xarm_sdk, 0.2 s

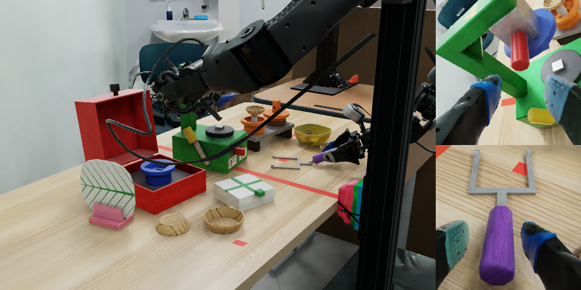R 196 -149 31, 82 43 -39, 46 -89 0, 38. L 387 83 213, 36 -90 -24, -74 -12 -66, 33. Camera -266 912 470, 56 -75 -34, -80 -60 -1
right.set_servo_cartesian([196.3, -148.7, 31.0, -179.4, -67.1, 26.8])
right.set_gripper_position(339)
left.set_servo_cartesian([386.6, 83.1, 212.6, -109.7, -45.3, -144.3])
left.set_gripper_position(296)

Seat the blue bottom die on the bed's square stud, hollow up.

right.set_servo_cartesian([194.9, -150.8, 31.3, -179.5, -66.9, 26.9])
right.set_gripper_position(343)
left.set_servo_cartesian([385.6, 84.2, 210.4, -110.1, -45.3, -143.5])
left.set_gripper_position(341)
